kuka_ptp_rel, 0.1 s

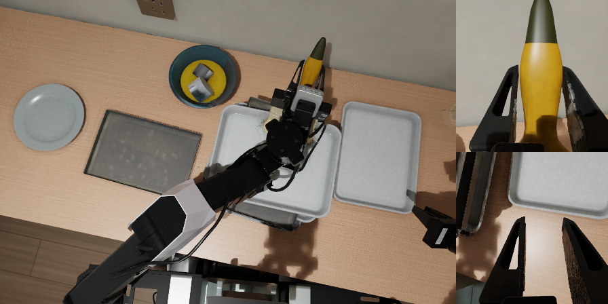R joints -21 70 -61 47 31 -10, 245 -330 192, 55 30 -78, 4 -94 -34, 27. L joints -53 136 -111 -41 39 11, 483 -87 269, 97 -22 4, -22 -97 1, 34. Camera 184 44 865, 21 2 -98, 8 -100 0

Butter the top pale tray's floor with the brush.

R: PTP_REL {A1 -1.34, A2 5.07, A3 -5.25, A4 4.52, A5 2.11, A6 -0.55}
R: GRIP(26.2)
L: PTP_REL {A1 1.65, A2 -1.88, A3 3.72, A4 -0.84, A5 -1.51, A6 -0.74}
L: GRIP(0.0)
